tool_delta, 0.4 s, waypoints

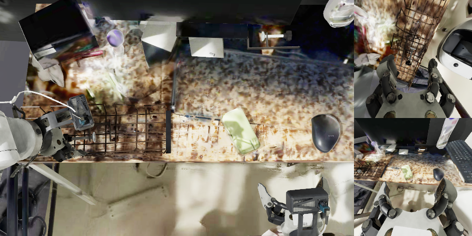R 233 857 141, -9 30 95, 100 2 9, 120. L -238 937 258, 41 87 29, 38 13 -92, 79. Camera 1055, 0 95 31, 100 0 0

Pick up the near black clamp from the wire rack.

L498487524485486515491
